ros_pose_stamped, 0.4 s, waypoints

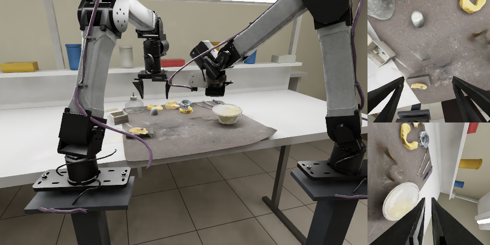R 397 -66 142, 86 -20 -47, 46 -10 88, 11. L 386 168 119, 6 -1 -100, -11 -99 1, 88. Camera -441 113 337, 93 -6 -37, -7 -100 0
right_pose: {position: {x: 0.3965, y: -0.0655, z: 0.1424}, orientation: {x: 0.671, y: 0.534, z: 0.319, w: 0.404}}
right_gripper: {position: 0.0105}
left_pose: {position: {x: 0.3862, y: 0.1678, z: 0.1194}, orientation: {x: 0.998, y: -0.056, z: 0.033, w: 0.005}}
left_gripper: {position: 0.0882}

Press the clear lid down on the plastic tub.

right_pose: {position: {x: 0.4144, y: -0.0874, z: 0.1275}, orientation: {x: 0.774, y: 0.581, z: 0.143, w: 0.205}}
right_gripper: {position: 0.0096}
left_pose: {position: {x: 0.3824, y: 0.1733, z: 0.1360}, orientation: {x: 0.998, y: -0.046, z: 0.043, w: 0.004}}
left_gripper: {position: 0.0896}
